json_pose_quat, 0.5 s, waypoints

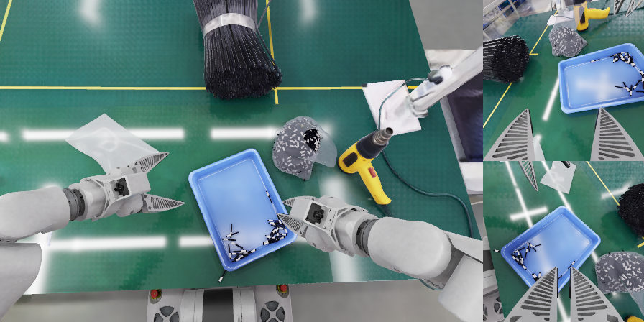R 516 -174 181, 31 34 -89, 90 -41 16, 21. L 607 106 150, 37 -55 -75, -93 -29 -24, 119. Camera 423 -32 834, 32 -6 -95, -4 -100 5
{"right": {"position": [0.516, -0.174, 0.181], "rotation": [0.058, -0.806, -0.542, -0.232], "gripper": 0.021}, "left": {"position": [0.607, 0.106, 0.150], "rotation": [0.106, 0.728, -0.588, 0.337], "gripper": 0.119}}

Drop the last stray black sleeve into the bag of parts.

{"right": {"position": [0.454, -0.108, 0.143], "rotation": [0.035, -0.625, -0.766, -0.147], "gripper": 0.022}, "left": {"position": [0.593, 0.263, 0.140], "rotation": [0.103, 0.772, -0.591, 0.209], "gripper": 0.120}}
